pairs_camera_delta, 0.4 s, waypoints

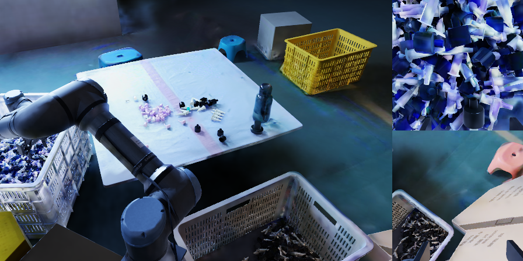R 628 48 706, 20 41 89, 90 27 -33, 88. L -733 104 1446, 1 78 63, 42 -57 71, 87. Camera 901, 0 -78 -63

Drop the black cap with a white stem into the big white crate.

R: grip=+1 | L: position x=+2 y=-41 z=-145 rotation rx=+0.1 ry=+0.0 rz=+0.1 grip=+1
